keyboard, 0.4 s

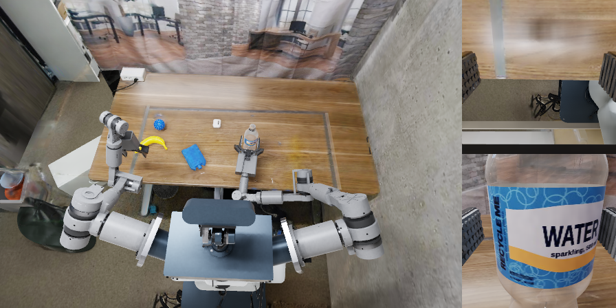R 107 1148 680, 15 -7 99, 99 0 -15, 79. L -435 1101 556, 1 100 4, 100 -1 -3, 81. Camera 1259, 1 89 46, 100 -1 0

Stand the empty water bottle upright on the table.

R> a10 r44 s63
